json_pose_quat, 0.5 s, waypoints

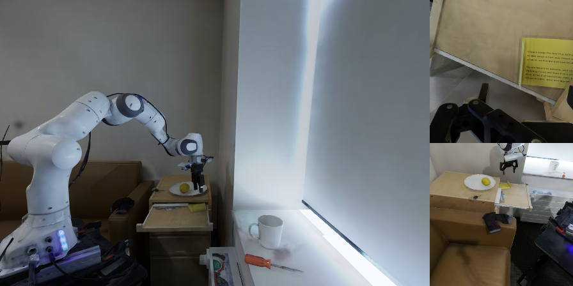R 700 -38 278, -6 -14 -99, 45 88 -15, 89. Camera -200 -848 732, 79 60 -13, 61 -79 2
{"arm": {"position": [0.700, -0.038, 0.278], "rotation": [0.012, -0.236, -0.969, 0.076], "gripper": 0.089}}

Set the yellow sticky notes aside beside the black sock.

{"arm": {"position": [0.703, -0.033, 0.281], "rotation": [0.022, -0.243, -0.967, 0.076], "gripper": 0.088}}
